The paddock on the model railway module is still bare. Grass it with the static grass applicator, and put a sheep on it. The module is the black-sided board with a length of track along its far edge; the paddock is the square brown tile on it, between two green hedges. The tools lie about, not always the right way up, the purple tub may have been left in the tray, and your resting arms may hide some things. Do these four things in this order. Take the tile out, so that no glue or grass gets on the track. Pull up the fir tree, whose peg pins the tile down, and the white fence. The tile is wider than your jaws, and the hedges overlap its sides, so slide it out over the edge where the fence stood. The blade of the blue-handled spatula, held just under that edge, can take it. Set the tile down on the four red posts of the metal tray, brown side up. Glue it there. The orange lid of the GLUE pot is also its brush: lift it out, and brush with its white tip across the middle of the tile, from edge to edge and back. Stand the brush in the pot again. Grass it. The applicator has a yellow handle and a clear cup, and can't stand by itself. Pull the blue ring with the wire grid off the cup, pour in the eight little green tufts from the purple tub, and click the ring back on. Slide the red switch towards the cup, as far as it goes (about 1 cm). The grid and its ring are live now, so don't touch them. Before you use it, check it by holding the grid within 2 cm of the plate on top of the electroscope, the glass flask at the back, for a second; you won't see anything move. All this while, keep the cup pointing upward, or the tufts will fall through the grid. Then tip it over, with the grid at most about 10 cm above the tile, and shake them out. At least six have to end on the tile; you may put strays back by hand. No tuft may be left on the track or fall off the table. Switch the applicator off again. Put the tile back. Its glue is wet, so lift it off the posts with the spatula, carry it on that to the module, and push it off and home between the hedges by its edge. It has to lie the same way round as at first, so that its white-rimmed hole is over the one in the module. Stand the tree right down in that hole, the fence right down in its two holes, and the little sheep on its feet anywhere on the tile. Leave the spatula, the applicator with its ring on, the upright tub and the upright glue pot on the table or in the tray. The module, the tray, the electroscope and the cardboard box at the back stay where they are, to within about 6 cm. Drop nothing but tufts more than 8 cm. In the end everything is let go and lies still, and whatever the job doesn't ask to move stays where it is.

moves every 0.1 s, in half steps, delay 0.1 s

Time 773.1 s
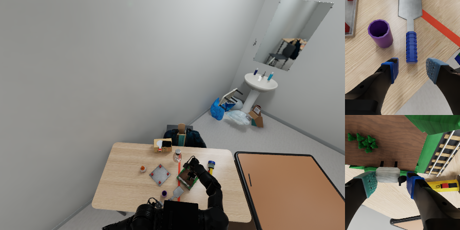C546 R552782349522596486556499583041e564717308 L488786299553569550567502426041e428715257

R493508505
R494508504
R494510504
R492508503
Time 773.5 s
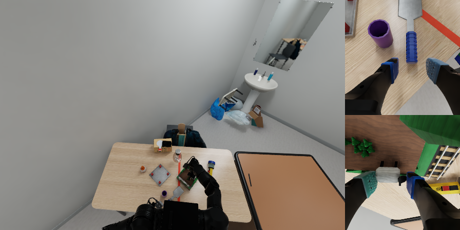C546 R552784350523596485556499583041e562717309 L488786299553569550567502426041e428715257

R492506503
R492504503
R492502503
R494502504
